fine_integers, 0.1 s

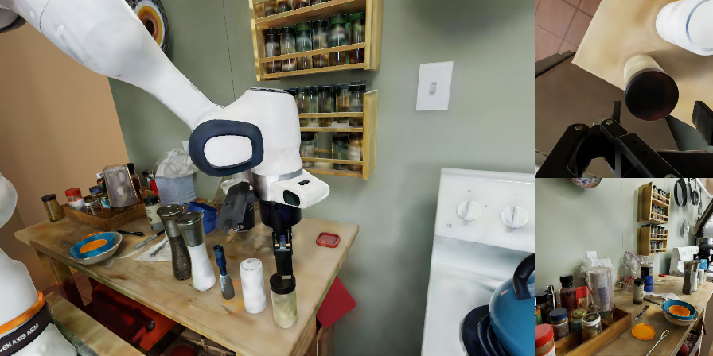R 335 -368 116, 0 0 -100, 86 51 0, 67. Camera -53 -612 467, 78 54 -32, 54 -84 -9
33530,-36824,11640,-15537,-27289,-53,6747

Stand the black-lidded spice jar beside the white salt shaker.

33758,-33300,19430,-15727,-27122,51,8731
